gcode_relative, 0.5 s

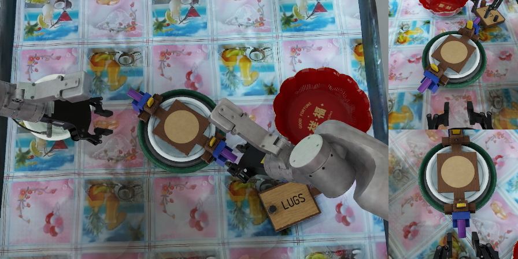R 376 -68 122, 29 41 -86, 81 -58 0, 31. L 450 185 132, 0 -72 -69, -100 -1 0, 30. Camera 130 21 1089, 30 -1 -95, -3 -100 0

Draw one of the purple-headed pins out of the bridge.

T1 G91 G1 X5.6 Y7.1 Z-15.6 A0.0 B0.0 C0.1 S28.1
T2 G91 G1 X0.0 Y0.0 Z0.0 A0.0 B0.0 C0.0 S29.6
